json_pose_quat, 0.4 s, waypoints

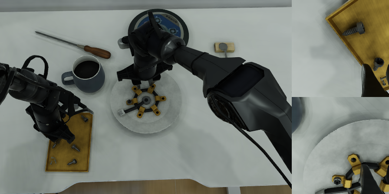R 406 5 70, 2 2 -100, 20 -98 -1, 28. L 271 254 37, -14 10 -98, -61 -79 1, 26. Camera 8 34 863, 41 -4 -91, -5 -100 2
{"right": {"position": [0.406, 0.005, 0.070], "rotation": [0.009, -0.995, -0.102, -0.011], "gripper": 0.028}, "left": {"position": [0.271, 0.254, 0.037], "rotation": [0.026, -0.943, 0.320, 0.085], "gripper": 0.026}}

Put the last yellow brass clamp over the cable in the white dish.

{"right": {"position": [0.410, 0.022, 0.082], "rotation": [0.011, -0.972, -0.233, -0.031], "gripper": 0.031}, "left": {"rotation": [0.026, -0.943, 0.321, 0.086]}}
